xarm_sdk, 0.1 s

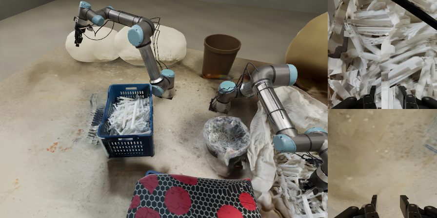R 122 -984 392, 31 -38 -87, 65 76 -10, 42. L 624 706 187, -3 15 -99, -15 98 15, 41. Camera 1148 168 1066, -64 -25 -72, -36 93 0
right.set_servo_cartesian([122.2, -984.5, 392.0, -173.3, 28.6, 142.8])
right.set_gripper_position(409)
left.set_servo_cartesian([624.1, 706.4, 186.6, 171.2, -0.3, -171.4])
left.set_gripper_position(400)

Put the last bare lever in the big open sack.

right.set_gripper_position(405)
left.set_servo_cartesian([612.9, 646.7, 290.3, 171.1, -0.2, -171.4])
left.set_gripper_position(403)
